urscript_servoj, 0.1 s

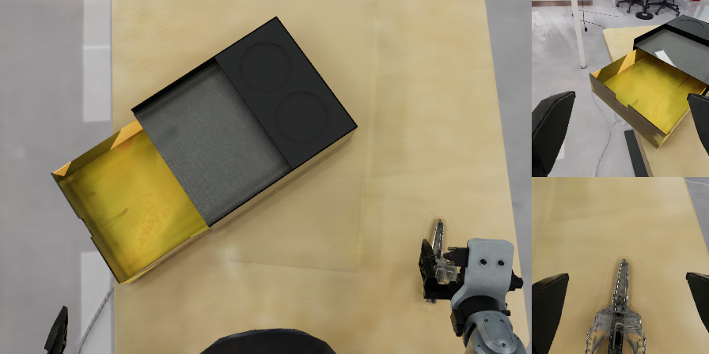R joints 24 -22 -41 -59 64 69 -14, 167 -261 93, 72 -13 -68, -18 -98 -1, 82. L joints 12 17 80 -41 -24 50 -82, 148 288 181, 91 -31 -26, -31 -95 4, 82. Camera 149 5 859, 19 -2 -98, -10 -99 0
servoj([0.4253, -0.3880, -0.7106, -1.0223, 1.1150, 1.2074, -0.2362]) # right
rq_move(0) # right
servoj([0.2170, 0.3023, 1.3991, -0.7231, -0.4147, 0.8770, -1.4396]) # left
rq_move(0) # left

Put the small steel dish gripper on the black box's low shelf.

servoj([0.4611, -0.3749, -0.6405, -1.0349, 1.1091, 1.1502, -0.3040]) # right
